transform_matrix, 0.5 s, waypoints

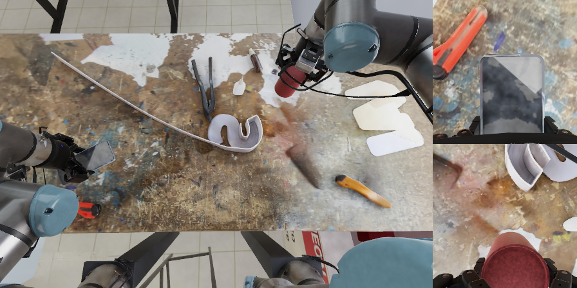R 651 -295 153, -1 0 -100, 49 87 0, 73. L 391 371 89, 0 1 -100, 88 48 0, 77. Camera 294 -38 682, 25 -1 -97, -1 -100 1
right matrix: -0.872 0.490 -0.008 0.651 0.490 0.872 -0.001 -0.295 0.007 -0.005 -1.000 0.153; gripper: 0.073
left matrix: -0.480 0.877 -0.001 0.391 0.877 0.480 0.005 0.371 0.005 0.002 -1.000 0.089; gripper: 0.077

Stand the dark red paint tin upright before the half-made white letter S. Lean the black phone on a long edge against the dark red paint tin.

right matrix: -0.872 0.490 -0.004 0.651 0.490 0.872 -0.002 -0.295 0.002 -0.004 -1.000 0.159; gripper: 0.050
left matrix: -0.480 0.877 0.004 0.391 0.877 0.480 0.005 0.371 0.002 0.006 -1.000 0.091; gripper: 0.055
